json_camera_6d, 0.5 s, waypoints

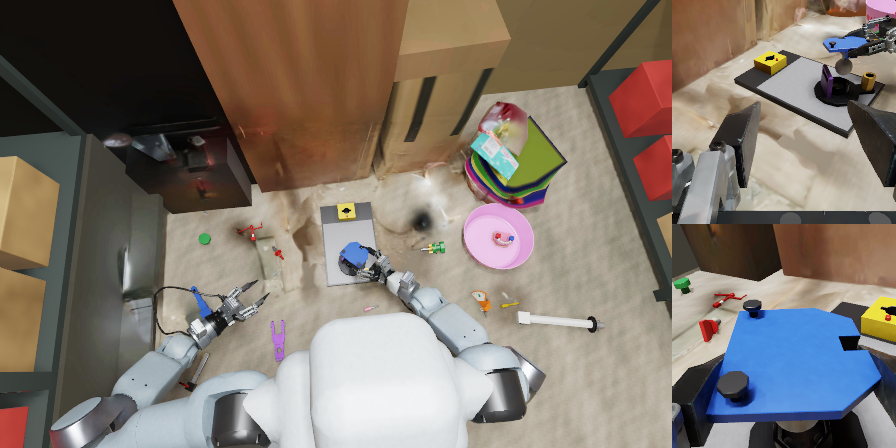R 67 106 1416, -74 -48 47, 66 -65 38, 76. L -233 201 1272, 70 -53 49, 69 68 -25, 55. Camera 1493, -1 -34 -94
{"right": {"position": [0.067, 0.106, 1.416], "rotation": [-0.125, -0.588, -0.799, 0.658, -0.652, 0.377], "gripper": 0.076}, "left": {"position": [-0.233, 0.201, 1.272], "rotation": [0.196, -0.512, -0.836, 0.691, 0.677, -0.252], "gripper": 0.055}}

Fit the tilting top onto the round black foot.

{"right": {"position": [0.061, 0.106, 1.425], "rotation": [-0.123, -0.587, -0.800, 0.655, -0.654, 0.379], "gripper": 0.062}, "left": {"position": [-0.232, 0.201, 1.272], "rotation": [0.198, -0.513, -0.836, 0.691, 0.678, -0.252], "gripper": 0.055}}
